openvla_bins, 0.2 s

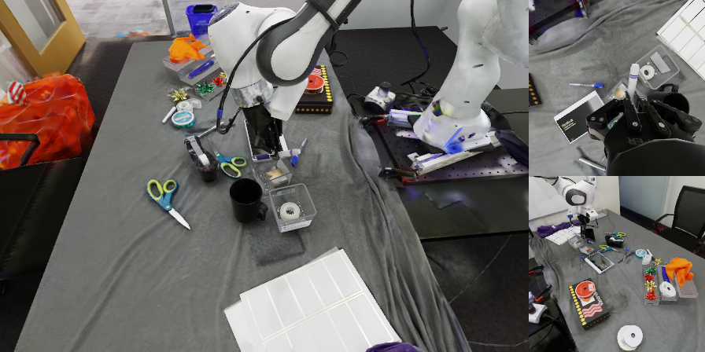R 31 -60 731, 31 68 66, -40 72 -56, 14. Camera 679, 0 -61 -79

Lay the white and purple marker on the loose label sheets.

137 145 108 132 121 134 0
